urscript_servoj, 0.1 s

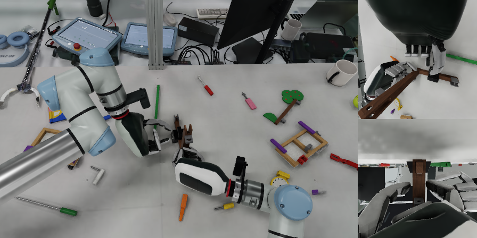R joints 23 -72 103 -176 -89 -219, 523 -85 47, 95 12 -27, -13 99 0, 30, tips 26 108 204, 30 150 206, 11 102 144, -14 105 142, -31 108 141. L joints -43 -142 -69 -91 213 -198, 581 -30 60, 18 -90 -39, -62 20 -76, 29, tips -29 99 211, -32 142 212, -15 98 148, 10 103 143, 26 109 141. Camera 189 -13 804, 52 -6 -85, -5 -100 4
servoj([0.4099, -1.2625, 1.7959, -3.0714, -1.5513, -3.8204]) # right
rq_move(173) # right
set_thumb([0.026, 0.108, 0.204]) # right
set_index([0.030, 0.150, 0.206]) # right
set_middle([0.011, 0.102, 0.144]) # right
set_ring([-0.014, 0.105, 0.142]) # right
set_little([-0.031, 0.108, 0.141]) # right
servoj([-0.7558, -2.4820, -1.2120, -1.5883, 3.7163, -3.4623]) # left
rq_move(176) # left
set_thumb([-0.029, 0.099, 0.211]) # left
set_index([-0.032, 0.142, 0.212]) # left
set_middle([-0.015, 0.098, 0.148]) # left
set_ring([0.010, 0.103, 0.143]) # left
set_little([0.026, 0.109, 0.141]) # left

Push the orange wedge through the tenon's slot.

servoj([0.4053, -1.2655, 1.8030, -3.0750, -1.5479, -3.8229]) # right
rq_move(154) # right
rq_move(158) # left
set_thumb([-0.029, 0.100, 0.210]) # left
set_index([-0.032, 0.141, 0.212]) # left
